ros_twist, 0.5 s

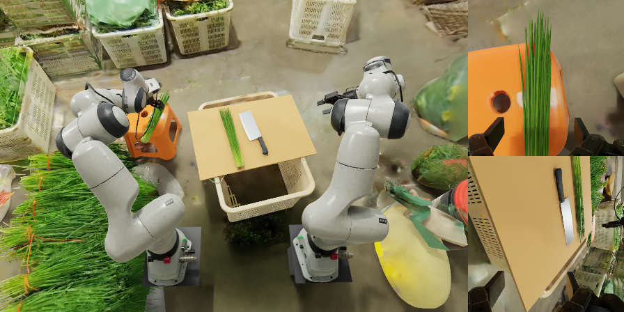R 620 -407 130, 7 82 -57, 6 57 82, 76. L 715 454 31, 26 -3 -97, -25 -97 -3, 84. Camera -197 45 1205, 46 -1 -89, -2 -100 0

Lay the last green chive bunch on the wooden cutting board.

right_twist: {linear: {x: 0.000, y: 0.000, z: 0.000}, angular: {x: 0.00, y: 0.00, z: 0.00}}
right_gripper: {position: 0.076}
left_twist: {linear: {x: 0.007, y: 0.018, z: -0.033}, angular: {x: 0.00, y: -0.01, z: -0.01}}
left_gripper: {position: 0.084}
